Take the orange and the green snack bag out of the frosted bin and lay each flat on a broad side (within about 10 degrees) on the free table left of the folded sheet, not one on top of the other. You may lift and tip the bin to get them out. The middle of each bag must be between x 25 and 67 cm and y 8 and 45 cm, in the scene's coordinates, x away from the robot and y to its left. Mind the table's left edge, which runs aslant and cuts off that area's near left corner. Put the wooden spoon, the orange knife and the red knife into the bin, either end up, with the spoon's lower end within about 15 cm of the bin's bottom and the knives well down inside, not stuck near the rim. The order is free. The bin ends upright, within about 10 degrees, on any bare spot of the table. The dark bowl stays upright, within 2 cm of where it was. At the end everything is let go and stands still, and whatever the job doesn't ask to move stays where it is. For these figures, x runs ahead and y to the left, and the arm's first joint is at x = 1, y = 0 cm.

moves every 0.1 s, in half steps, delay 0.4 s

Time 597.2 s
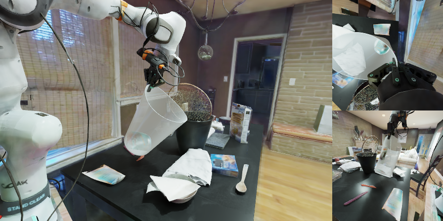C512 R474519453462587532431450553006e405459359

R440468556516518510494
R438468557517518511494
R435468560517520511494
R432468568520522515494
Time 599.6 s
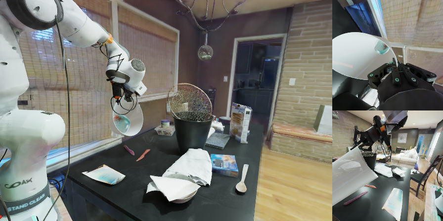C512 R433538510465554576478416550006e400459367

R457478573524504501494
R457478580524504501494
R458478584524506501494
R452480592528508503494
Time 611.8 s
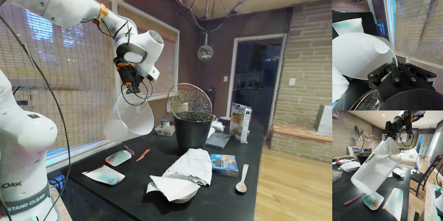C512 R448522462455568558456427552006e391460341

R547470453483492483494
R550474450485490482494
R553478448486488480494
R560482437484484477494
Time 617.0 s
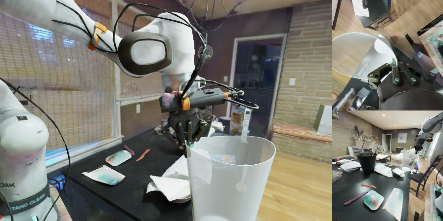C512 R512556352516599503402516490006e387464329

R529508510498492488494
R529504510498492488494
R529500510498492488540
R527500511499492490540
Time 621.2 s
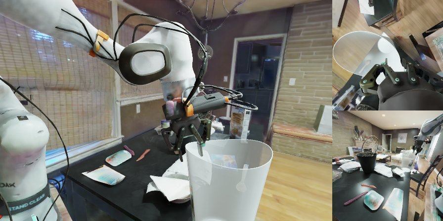C512 R516557354522598504404522485056e388463330

R439474549502496506500
R435490560504496507500
R427502572505494509500
R440502556504496507500
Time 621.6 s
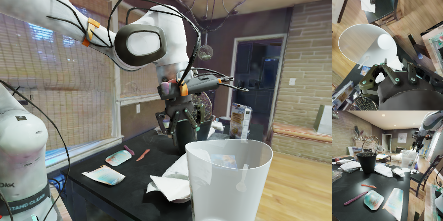C512 R511548360520598505404521480061e383465327

R438504560506496508500
R436504564506496508500
R428504576506494510500
R439502561505496509500
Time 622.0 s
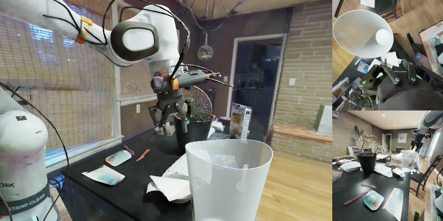C512 R504546369518598505405519475061e380466326

R439502564505496509500
R437502565505496509500
R429504575505494509500
R439502559504496507500
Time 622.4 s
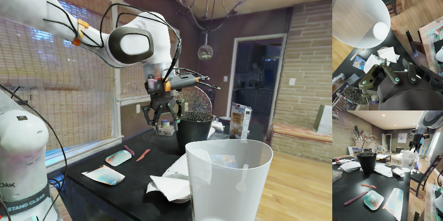C512 R498548378515599507406517471061e379466325

R439508559505496509500
R439512561505494509500
R434518571505494509500
R447512555504496507500
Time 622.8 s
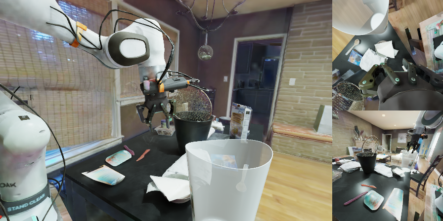C512 R491549389512599509407515465061e379467324

R449520558505496506500
R455528561505496506500
R451538572506494508500
R461530556505496506500
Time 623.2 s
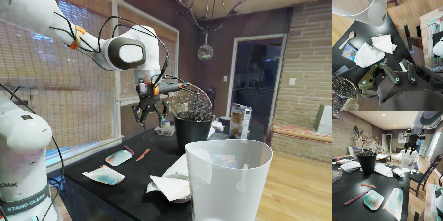C512 R485552397509599511409512461061e381467324

R464538556502496506500
R468544558502496506500
R463552568504496507500
R471542556501498507500
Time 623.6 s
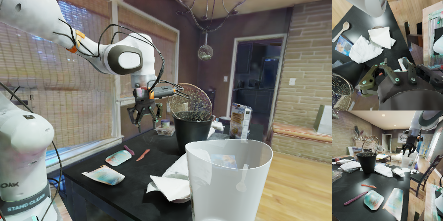C512 R479556406506599513411511456061e383466324

R471546556501496507500
R471548558501496507500
R467556567504494507500
R474546553502496506500
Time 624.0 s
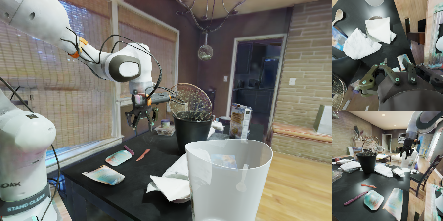C512 R474562414503599515413510452061e387465326

R474548553501494507500
R472550557502492509500
R469556565504490507500
R476546552502492506500
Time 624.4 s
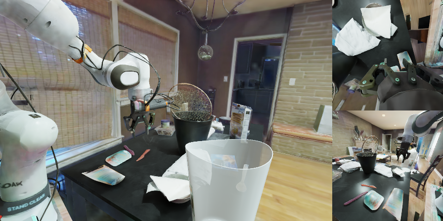C512 R469569423500599515414508449061e391463332

R476550552501492507500
R474552556501490507500
R471556566504490507500
R480544554501492504500
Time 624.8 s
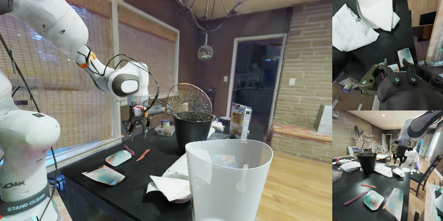C512 R465576431497599516417506445061e397461339

R481548555501492504500
R482550559499490506500
R480554569501488507500
R488542554500492503500
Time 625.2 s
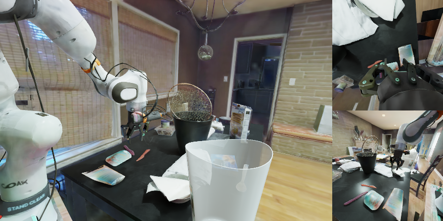C512 R460584439493598517419505441061e401459348

R489548556500492503500
R485554557500490503500
R482556559501490504500
R482568559500490503500
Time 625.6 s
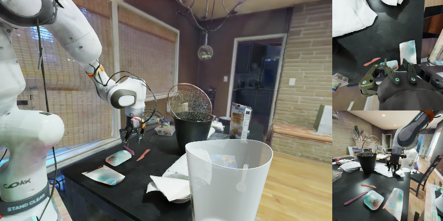C512 R455591447489598518422503437061e403459359

R482576559498490501500
R486570551498492501500
R483576551498492501500
R481576549498492501500
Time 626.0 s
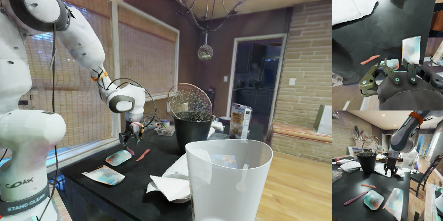C512 R451598454486597519425502434061e403460372

R483566543498494501500
R485562538500494503500
R490554535
R491546533
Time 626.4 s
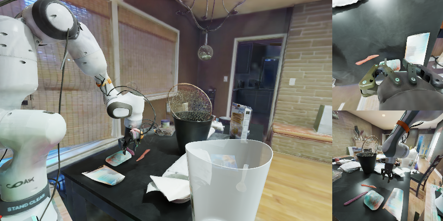C512 R448609460484597518428501431061e401464387

R494538531
R495524528e515518527
R495518525503498503500e514514520
R495514525
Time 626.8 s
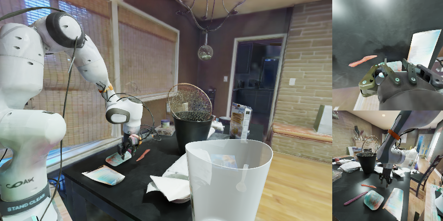C512 R445619463483597517430500429061e400469399

R495512525504498505500
R492514525505500503500
R492516525505500503500
R491516523
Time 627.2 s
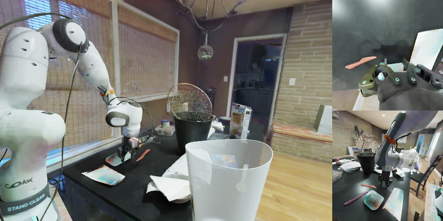C512 R444623465483597516430500428061e400471403

R494512521
R495506519
R497500518
R497498518
